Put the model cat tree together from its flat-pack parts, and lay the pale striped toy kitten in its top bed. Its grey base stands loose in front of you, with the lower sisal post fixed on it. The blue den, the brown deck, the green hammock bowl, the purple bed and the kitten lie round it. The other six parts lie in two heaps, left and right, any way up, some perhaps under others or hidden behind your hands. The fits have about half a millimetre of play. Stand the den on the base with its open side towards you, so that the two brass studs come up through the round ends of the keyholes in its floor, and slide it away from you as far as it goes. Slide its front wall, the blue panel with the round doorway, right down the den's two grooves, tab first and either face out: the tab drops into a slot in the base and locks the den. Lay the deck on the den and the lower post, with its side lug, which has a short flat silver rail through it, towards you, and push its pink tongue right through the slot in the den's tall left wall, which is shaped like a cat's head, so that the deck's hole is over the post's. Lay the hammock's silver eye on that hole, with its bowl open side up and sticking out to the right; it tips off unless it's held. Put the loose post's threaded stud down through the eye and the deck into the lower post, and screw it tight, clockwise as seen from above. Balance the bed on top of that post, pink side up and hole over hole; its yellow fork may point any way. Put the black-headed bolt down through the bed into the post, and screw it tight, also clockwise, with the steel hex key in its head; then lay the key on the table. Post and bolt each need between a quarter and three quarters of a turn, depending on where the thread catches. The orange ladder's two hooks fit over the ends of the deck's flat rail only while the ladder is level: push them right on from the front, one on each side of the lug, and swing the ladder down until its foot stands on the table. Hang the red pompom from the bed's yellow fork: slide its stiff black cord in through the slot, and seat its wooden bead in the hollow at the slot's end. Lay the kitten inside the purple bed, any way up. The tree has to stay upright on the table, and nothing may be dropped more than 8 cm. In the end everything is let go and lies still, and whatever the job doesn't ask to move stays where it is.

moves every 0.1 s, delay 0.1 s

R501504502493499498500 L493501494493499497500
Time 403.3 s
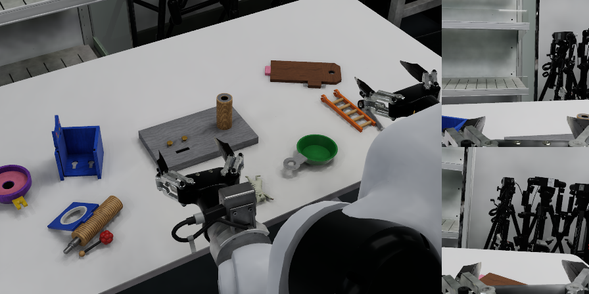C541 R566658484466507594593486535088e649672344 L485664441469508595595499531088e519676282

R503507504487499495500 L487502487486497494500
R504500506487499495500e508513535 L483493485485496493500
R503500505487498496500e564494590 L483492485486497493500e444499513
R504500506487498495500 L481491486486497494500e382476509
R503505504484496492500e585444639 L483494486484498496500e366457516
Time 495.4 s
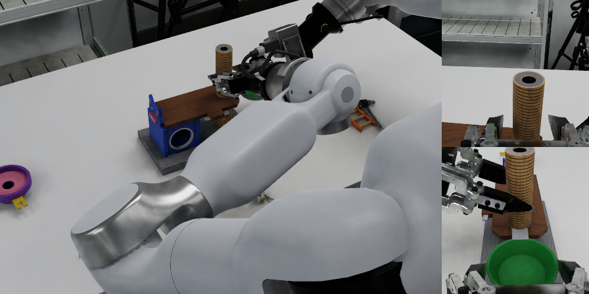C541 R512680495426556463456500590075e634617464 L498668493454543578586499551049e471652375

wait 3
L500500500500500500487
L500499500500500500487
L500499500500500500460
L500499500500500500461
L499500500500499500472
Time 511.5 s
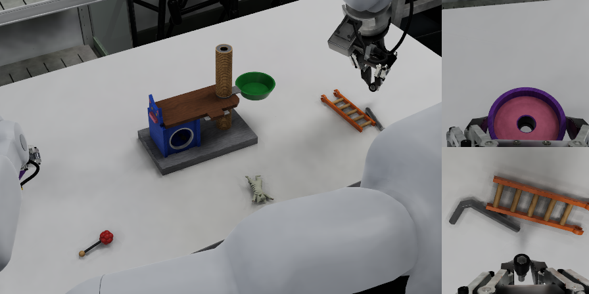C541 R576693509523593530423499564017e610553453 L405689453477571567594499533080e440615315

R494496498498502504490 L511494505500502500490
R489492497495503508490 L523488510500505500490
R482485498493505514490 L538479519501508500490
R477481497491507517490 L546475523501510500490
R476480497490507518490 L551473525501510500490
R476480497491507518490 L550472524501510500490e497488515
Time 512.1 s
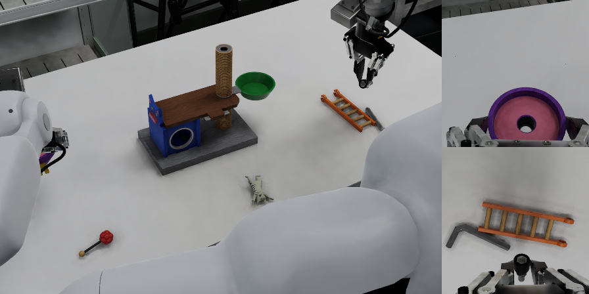C541 R567687505503599514431492572017e621554453 L423680460485571569598499522080e439614318

R477480497491507517490 L551472524501511500490e497486517
R476480496491507517490 L549473523501510500490
R477480497491507518490e532517502 L550474523501510500490
R478480497490507518490e531519502 L550474523501511500490
R477481496490507517490 L549472523501510500490e498482524
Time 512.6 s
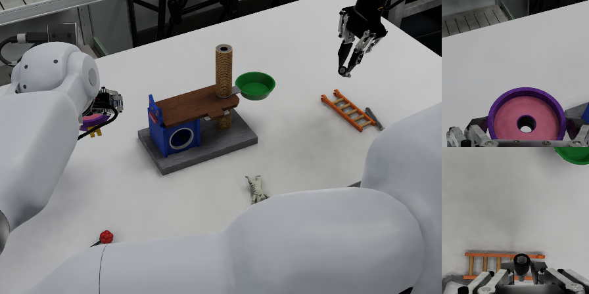C541 R554677502472596497444486582017e636559454 L447668471498570571600499504080e438609327

R477482496490507517490 L549473522501510500490e499475526
R477482496490507517490 L549473522501510501490
R479482496490507517490 L548474522501510501490
R478481495490506518490e521523501 L549474522501510501490
R478482495490507517490e521524501 L548474522501510500490e506470531
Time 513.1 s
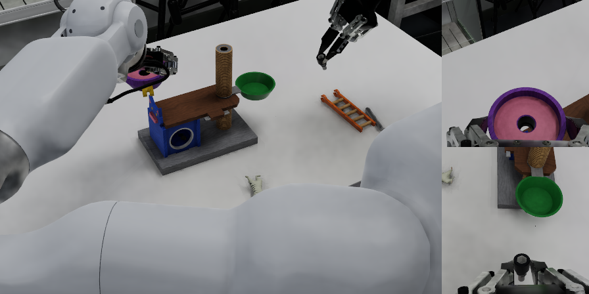C541 R542666499443581486459487590017e646568454 L472655482510570571599498487080e439599341

R478483495490507517490 L547474522501510500490e508469531
R477481495491507517490 L544474522501510501490
R479482496490507517490 L546475522501510501490
R478482494490506518490 L546475522500509501490e515473533
R481486495491506515490 L532489517500506500490e513475524
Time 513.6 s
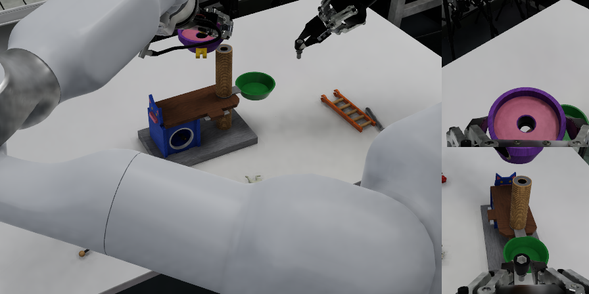C541 R530655497419555482474494596017e654578454 L498643492523569568595498470080e443589354

R484488495492505512490 L516504511501504501490
R487490495495503509490 L503515504
R491494496497502506490e506511500 L502511502
R496497498498501503490e505508499 L500506501e504486501
R499499499 L499502501e504485501
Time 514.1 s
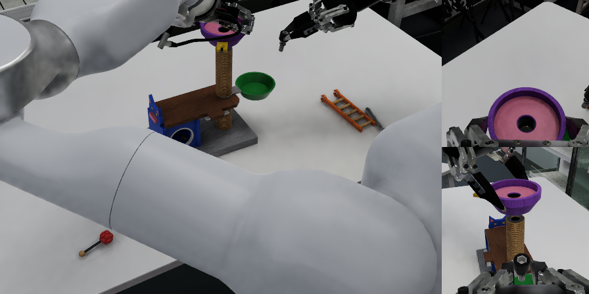C541 R525651495411542482480499598017e656583455 L502646494526569568594498466080e446584360

L498499501
hold
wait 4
L500503500
L501506501499499500490
L501509500e506486505
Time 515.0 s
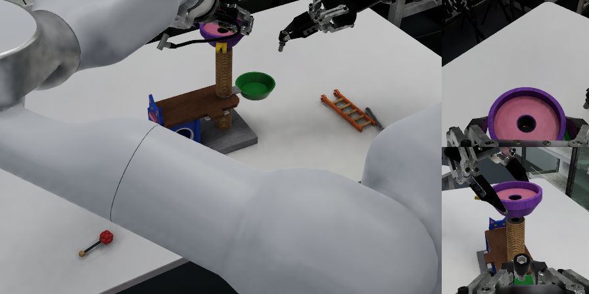C541 R525651495411541482480499598017e656584455 L501647495525569568594499467080e447580361

L501509500e508480505
L498506499499500501490
L499504499
Le502495501
Le502495501
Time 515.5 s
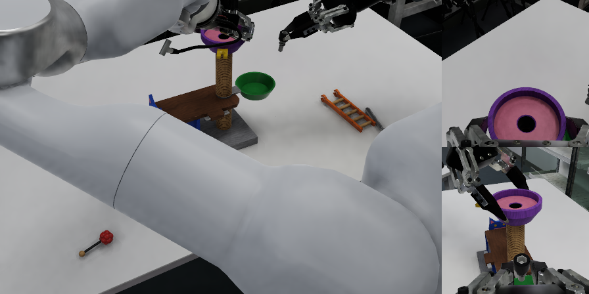C541 R525651495411541482480499598017e656584455 L502650495525570567594498467080e449576362

hold
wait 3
L500501500
L500503500499500501490
L500503500499500501514e505491503
L500502500500500500509e504491502
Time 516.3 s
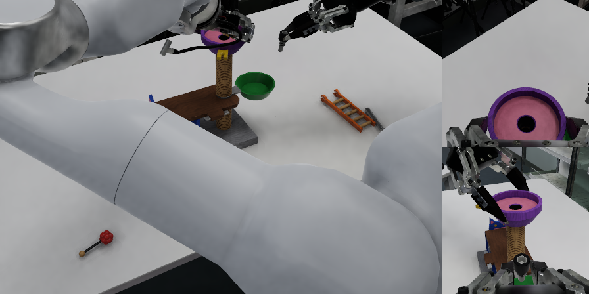C541 R525651495411541482480499598017e656584455 L502650495524571566594499467080e449575362

L499500500500500500508
L499502499
hold
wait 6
R493490498 L499498498
R486479496500500498490 L498495495
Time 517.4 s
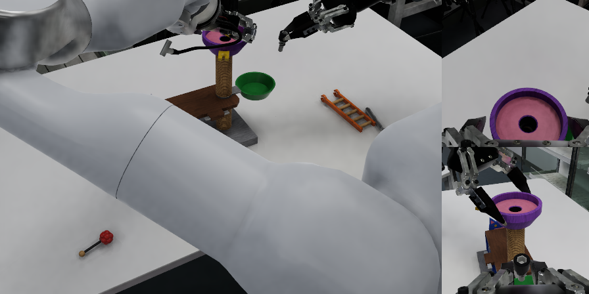C541 R524650495411542482481500598017e655582455 L502650495524571566594499467087e450571362

R476466494501500497490 L497491492
R470460492501500497490 L498490490e504480490
R464463490501500496490 L497485486e505475485
R460470490501499495490e476487508 L494481483
R458486489501499494490e471493511 L489479471505505499500
